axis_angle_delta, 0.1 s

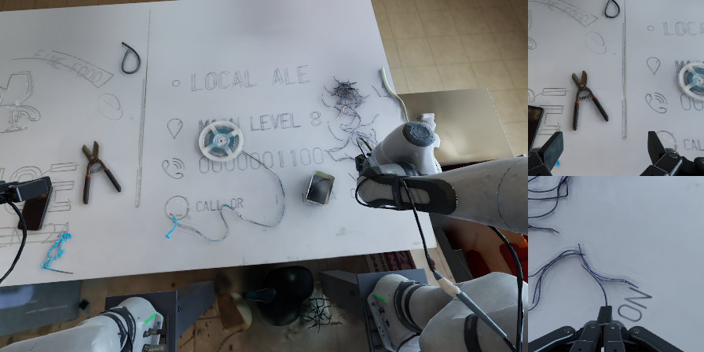R 395 -368 66, 0 0 -100, -92 -40 0, 3. L 354 479 405, 52 1 -86, 1 -100 0, 89. Camera 169 -7 930, 29 -2 -96, -8 -100 0

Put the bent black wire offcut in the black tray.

right position: -0.5 2.3 -0.1; rotation: 0.00 0.01 1.00 9.0; gripper: 0.0
left gripper: 8.9
